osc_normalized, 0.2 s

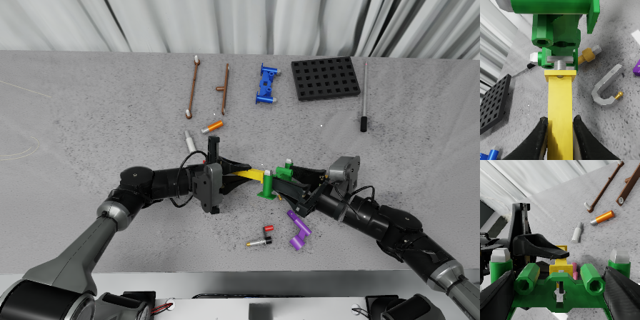R 261 -40 148, 54 81 -23, 55 -54 -64, 66. L 284 43 104, 23 -93 -28, -77 0 -64, 18. Camera 61 52 740, 37 0 -93, 2 -100 0

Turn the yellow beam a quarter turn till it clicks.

[0.000, 0.000, 0.000, 0.000, 0.000, 0.000, 0.52, -0.003, -0.018, 0.017, 0.000, 0.010, -0.021, 1.00]
